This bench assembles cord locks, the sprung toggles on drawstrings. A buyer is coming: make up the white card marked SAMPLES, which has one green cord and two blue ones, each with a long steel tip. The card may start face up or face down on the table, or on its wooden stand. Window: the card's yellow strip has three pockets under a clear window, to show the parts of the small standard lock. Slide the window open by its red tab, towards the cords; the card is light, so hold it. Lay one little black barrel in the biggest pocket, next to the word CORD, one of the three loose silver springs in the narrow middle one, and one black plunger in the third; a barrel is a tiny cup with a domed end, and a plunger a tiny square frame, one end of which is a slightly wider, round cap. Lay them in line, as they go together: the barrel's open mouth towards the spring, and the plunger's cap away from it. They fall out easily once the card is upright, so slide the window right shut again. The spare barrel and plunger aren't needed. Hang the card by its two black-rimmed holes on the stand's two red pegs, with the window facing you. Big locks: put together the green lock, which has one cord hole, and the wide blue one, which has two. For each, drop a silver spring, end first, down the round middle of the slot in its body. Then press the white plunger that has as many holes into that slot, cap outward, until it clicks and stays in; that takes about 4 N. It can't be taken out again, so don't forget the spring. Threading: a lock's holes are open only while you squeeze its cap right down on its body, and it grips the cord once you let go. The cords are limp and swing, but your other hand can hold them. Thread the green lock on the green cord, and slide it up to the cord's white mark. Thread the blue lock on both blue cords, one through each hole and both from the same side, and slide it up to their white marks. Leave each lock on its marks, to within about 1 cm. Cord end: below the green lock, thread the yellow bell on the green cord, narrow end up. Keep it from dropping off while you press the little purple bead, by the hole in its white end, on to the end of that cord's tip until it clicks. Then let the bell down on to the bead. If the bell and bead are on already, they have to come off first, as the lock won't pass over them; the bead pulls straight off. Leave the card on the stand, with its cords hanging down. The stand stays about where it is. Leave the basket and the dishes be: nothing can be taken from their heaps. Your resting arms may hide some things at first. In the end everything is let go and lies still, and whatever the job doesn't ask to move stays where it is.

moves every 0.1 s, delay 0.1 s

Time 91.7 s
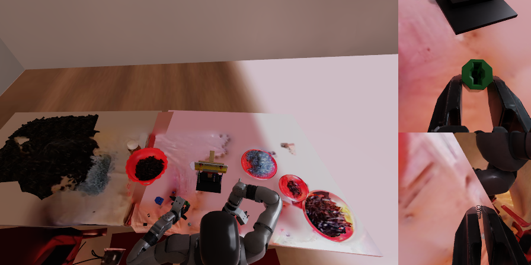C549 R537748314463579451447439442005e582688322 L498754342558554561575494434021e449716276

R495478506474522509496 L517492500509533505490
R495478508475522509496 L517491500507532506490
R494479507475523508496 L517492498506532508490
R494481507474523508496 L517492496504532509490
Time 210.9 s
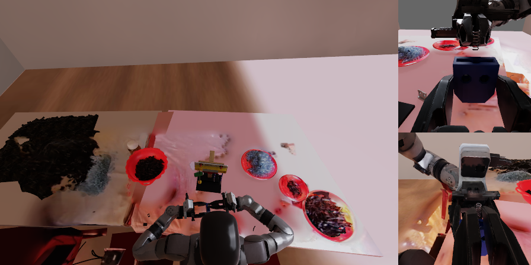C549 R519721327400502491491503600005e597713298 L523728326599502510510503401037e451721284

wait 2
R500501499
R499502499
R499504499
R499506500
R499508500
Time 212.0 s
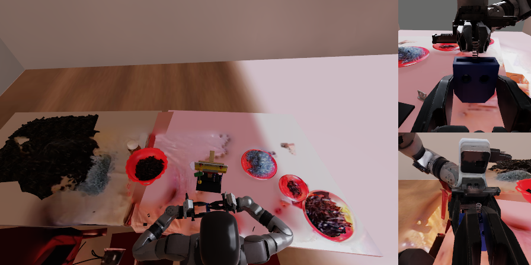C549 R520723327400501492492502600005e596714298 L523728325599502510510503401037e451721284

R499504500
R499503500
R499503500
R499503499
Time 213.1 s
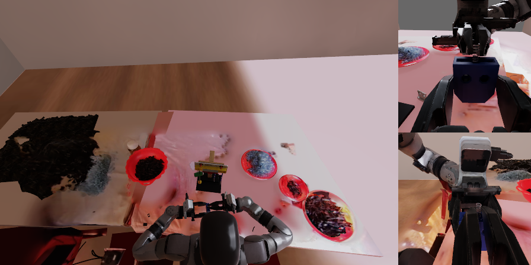C549 R519723326400501491491502600005e596714298 L523728325599502510510503401037e451721284

R500502500
R500503500
R500503500
R500503500
R500502500
R500502500
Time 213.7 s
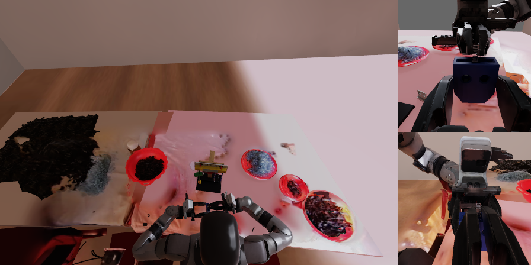C549 R519723326400501491491502600005e596714298 L523728325599502510510502401037e451721284

R500502500
R500502499
R500502499
R500502499
R500502500
R500502499
R500502499
R500502500
R500502500
R500502499500500499514
R500502499500500499510
R500502499500500499507
R501502498
R501502498
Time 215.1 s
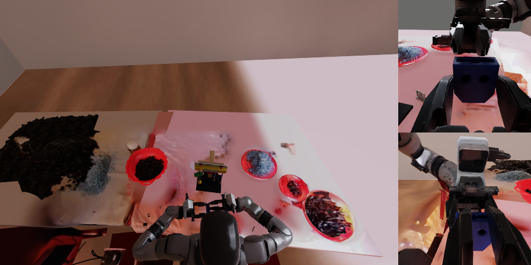C549 R519723327400501492492502600015e596714298 L523728325600502509509502400037e451721284

R501502498
R500502498
R500502498
R500502499
R500502499
R500502499
R500502499
R500502499
R500502499
R500501499
R500501499
R506495500500500500540
R511490500500500500540
R527497502502504497526
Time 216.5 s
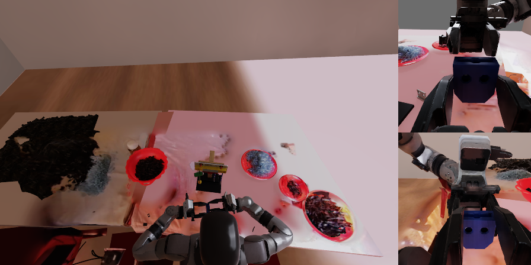C549 R521725326401505491491503600047e597713296 L523727326599501510510504401037e451721284

R540502505506509497507 L500502499
R548512509509513494500 L500503499
R550518515511515492500 L500503499
R548525521510516490500 L500502499
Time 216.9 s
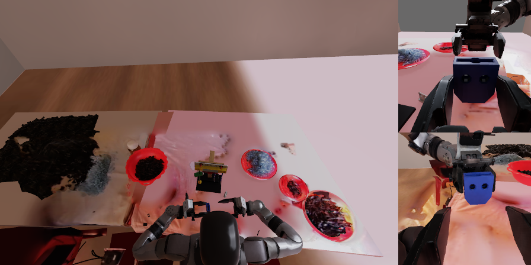C549 R537731327401515504504500600053e601709289 L523727326599501510510504401037e452721284

R546528527508517489500 L500503499
R540532534505517488500 L499503499
R536535538502517488500 L499503499
R527538542499517488500 L499503500
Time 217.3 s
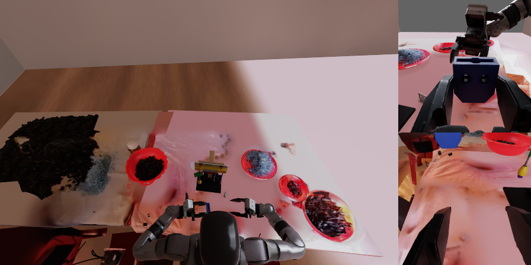C549 R551744336407529522521494597053e601710288 L523727326599501510510504401037e452721284

R522542544496517487500 L499503500
R513543545493515488500 L499503500
R509543543491514489500 L499503500
R505534534492512492500 L499503500
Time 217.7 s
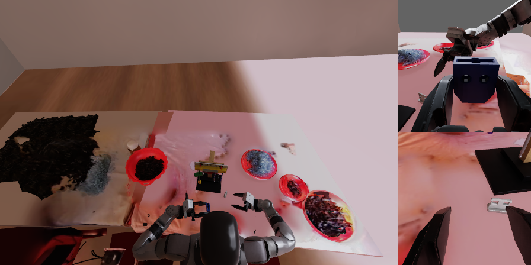C549 R555759350416544533536498593053e596716295 L523727326599501510510504401037e452721284

R503526524493509494500 L499503500
R503511515498505497500 L499502500
R503502510501503498500 L500502500
R502497506 L500501499
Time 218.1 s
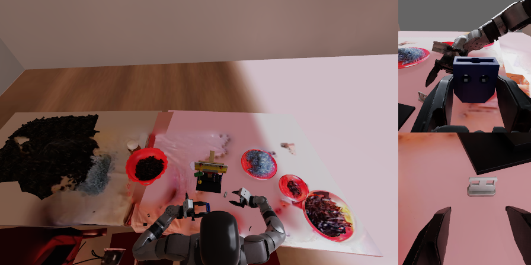C549 R556767355422552535543503590053e591719301 L523727326599501510510503401037e452721284

R499494506
R500493506503501501500
R500493506503501501500
R500493506503501501500
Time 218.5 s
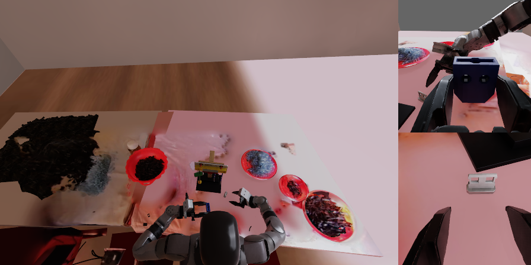C549 R555767355422552535543503590053e591719301 L523728326599501510510503401037e452721284

R500493506503501501500
R501494506503501501500
R501494506503501501500
R501494506503501501500
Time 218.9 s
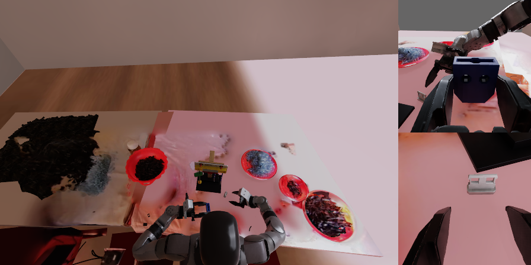C549 R556767355422552535543503590053e591719301 L523728325599501510510503401037e451721284

R500493506503501501500
R500493506503501501500
R494496508503500502500
R488500510503500502500
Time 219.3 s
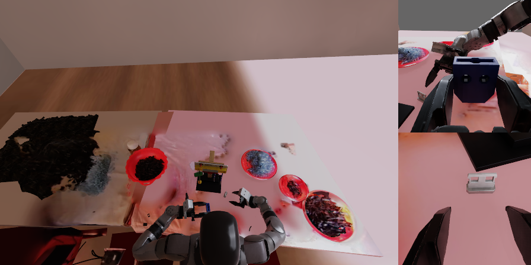C549 R555767355422552535543504590053e590719301 L523728325599501510510503401037e451721284

R485503513503500502500
R483504513503500501500
R487502512503501501500
R493500510503501500500
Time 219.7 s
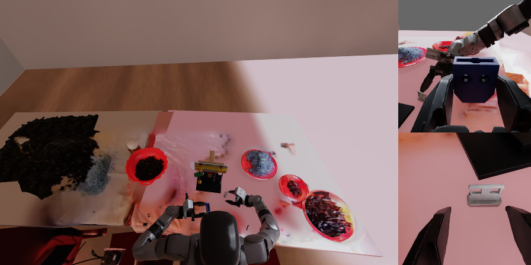C549 R549770358421550535542504591053e586721304 L523728325599502510510503401037e451721284

R498499506
R500499505
R500499503
R501499503
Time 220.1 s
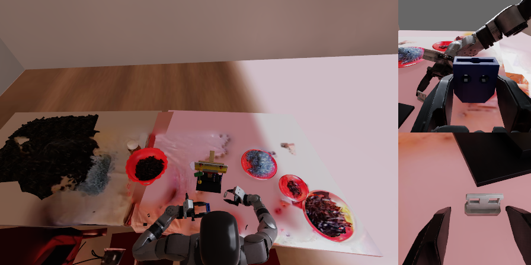C549 R548770359421550535542504591054e584722305 L523728325599502510510503401037e451721284

R500499503
R501499503
R501499503
R501499503
R501499503
R501499503
R501499503
R501499503
R501499503
R500499503501501500469
R500499502501501500469
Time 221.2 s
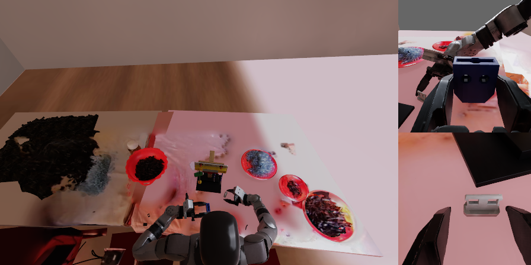C549 R548770359421550535542503591042e584722305 L523728325599502510510503401037e451721284

R500499502501501500481
R501500501501501500490
R501500500500500500490
R501500500500500500490
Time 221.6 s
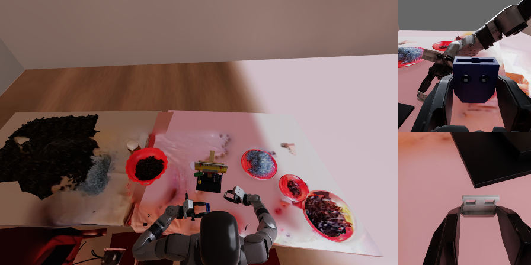C549 R548770360421550536543502590034e585721305 L523728325600502510510503401037e451721284

R501500500
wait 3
R500493500
R500486500
R496468498507500500490
R491450497514500501490
R484440493524499500490
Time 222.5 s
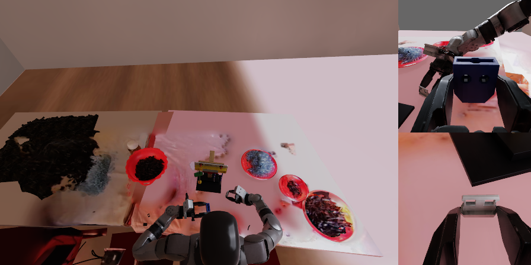C549 R551763358424552540544495590034e591717301 L523728325600502510510503401037e451721284

R478437492531498500490
R479438490535498499490
R480437491537498499490
R480439490538498499490
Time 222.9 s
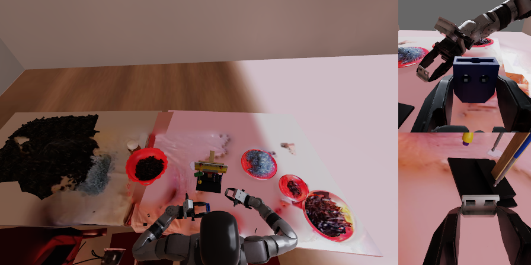C549 R546746355427538556543463582034e600711293 L523728325600502510510503401037e451721284

R482442489538498498490
R483445488537498497490
R484448488537498497490
R485452487537498496490
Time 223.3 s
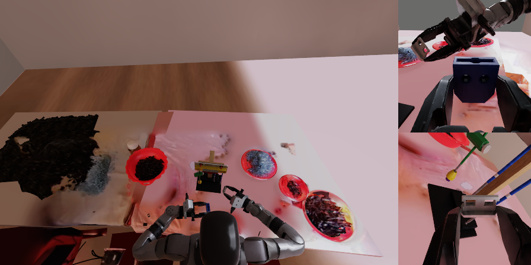C549 R541729353428516567540430560034e602707289 L523728325600502510510503401037e451721284

R487456487537499496490
R487460486536500495490
R487463486536500496490
R487466485536499496490
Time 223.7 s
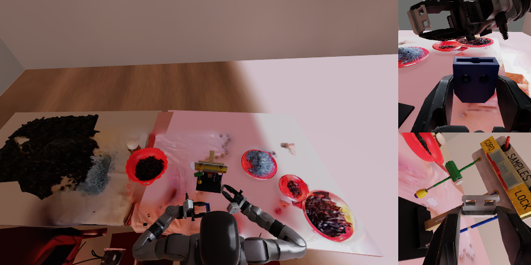C549 R538716349428492569534409525034e603707287 L523728325600502510510503401037e451721284

R487469485536499496490
R488474484536499495490
R488478483535500495490
R488483483535500495490e491518499
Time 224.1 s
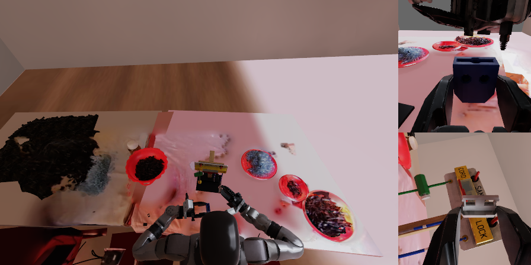C549 R534707345427469561528405485034e601711287 L523728325600502510510503401037e451721284

R488486483535500495490e490519501
R489490484535500495490
R490492484536500494490
R488496483535500494490
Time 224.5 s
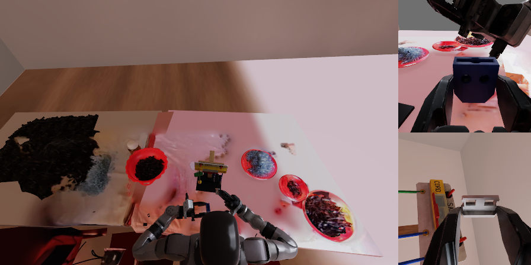C549 R530703340425451545523418448034e597717288 L523728325600502510510503401037e451721284

R488499483535500494490
R489502484535500495490
R489505484535500495490
R489508484534501495490
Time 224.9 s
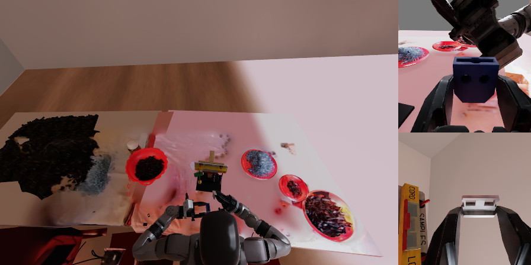C549 R526703335422442523517445419034e593722291 L523728325600502510510503401037e451721284

R489509484534501495490
R489512483535500495490
R490515484535500494490
R492518487528501495490
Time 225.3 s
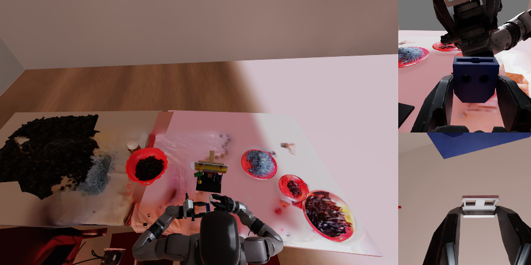C549 R522707329418443500514481403034e588726294 L523728325600502510510503401037e451721284

R494520490522501496490
R497516494512500499490e495499510
R498511497506500500490e499496511
R500504499
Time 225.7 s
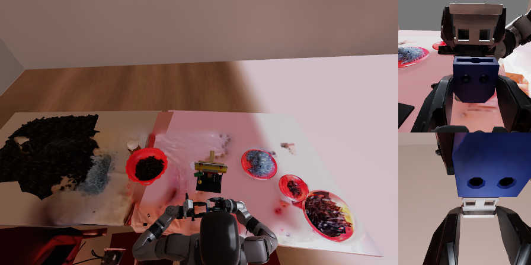C549 R520714327415448489513500401034e584727296 L523728325600502510510503401037e451721284

hold
R501497500
R501496500
R501496500
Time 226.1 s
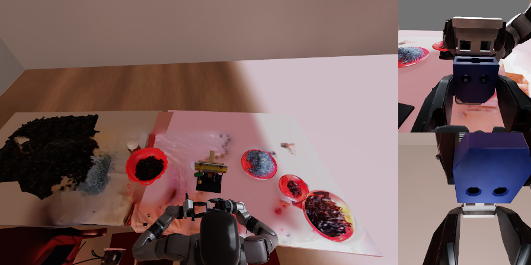C549 R520715326416447490513499401034e584727298 L523728325600502510510503401037e451721284

R500496500
R500496500
R500496500
R500496500
R500496500
R500497500
R500497500
R500497500
R500497500
R500497500
R500498500
R500498500
R500498500
R500498500
R500498500
R500498500
R500498500
R500499500500499499490
R500500500500499497490
R500502500500499495490
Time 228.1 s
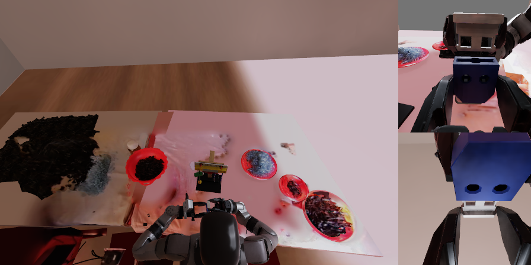C549 R520714326416448489514499401034e585726298 L523728325600502510510503401037e451721284

R499503499500499494490e509487509
R499503498501498494490e508486511
R499503498500499496490
R500502499
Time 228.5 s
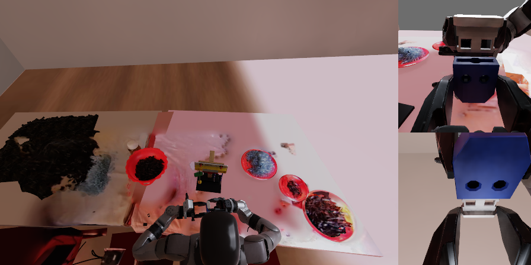C549 R520715326412453487515499401034e587723300 L523728325600502510510503401037e451721284

hold
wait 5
R500502500
R500503500
R500505501
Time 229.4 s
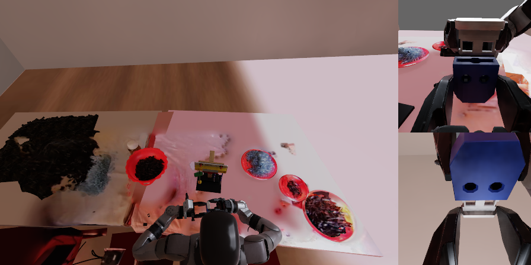C549 R520715326412454488514499401034e588722301 L523728325600502510510503401037e451721284

R499507500
R499508500e497498507
R500509500e498497508
R501508500
